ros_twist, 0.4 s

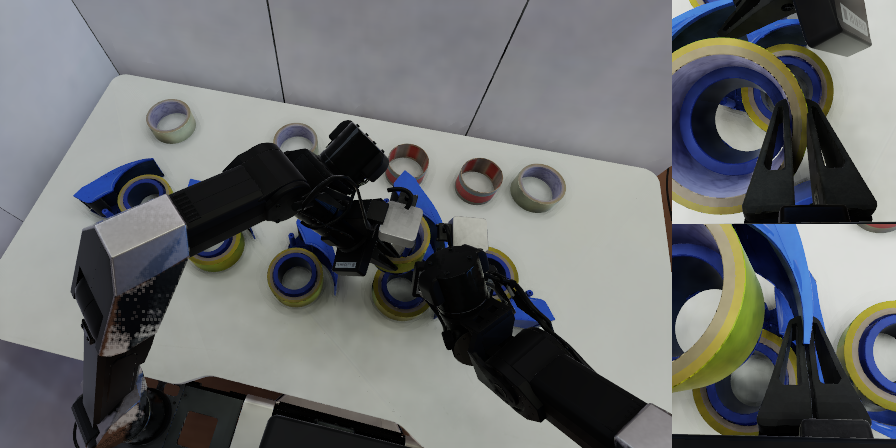R 324 -100 121, 77 15 -62, 18 -98 -1, 4. L 285 -25 150, -5 -68 -73, -99 10 -2, 12. Camera 77 8 690, 41 10 -91, 23 -97 0

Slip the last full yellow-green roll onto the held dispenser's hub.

right_twist: {linear: {x: 0.000, y: 0.000, z: 0.000}, angular: {x: 0.00, y: 0.00, z: 0.00}}
right_gripper: {position: 0.000}
left_twist: {linear: {x: 0.001, y: -0.003, z: -0.009}, angular: {x: 0.06, y: -0.01, z: 0.01}}
left_gripper: {position: 0.025}
